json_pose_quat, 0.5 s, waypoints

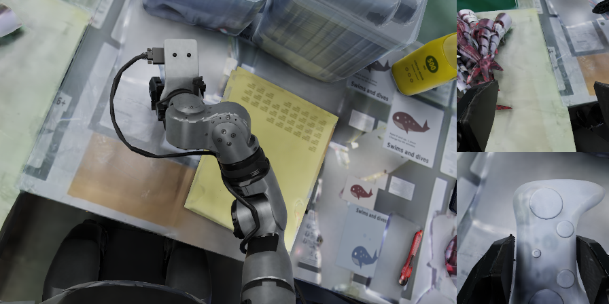R 367 -3 59, 59 14 -80, 24 -97 0, 48. L 158 280 202, 74 -32 -59, -36 -93 5, 80. Camera 142 30 704, 18 -22 -96, 14 -96 24
{"right": {"position": [0.367, -0.003, 0.059], "rotation": [0.038, -0.941, -0.115, -0.317], "gripper": 0.048}, "left": {"position": [0.158, 0.280, 0.202], "rotation": [0.105, 0.879, -0.150, 0.440], "gripper": 0.080}}

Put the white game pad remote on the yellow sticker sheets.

{"right": {"position": [0.329, -0.142, 0.059], "rotation": [0.080, -0.918, -0.235, -0.309], "gripper": 0.005}, "left": {"position": [0.158, 0.280, 0.203]}}
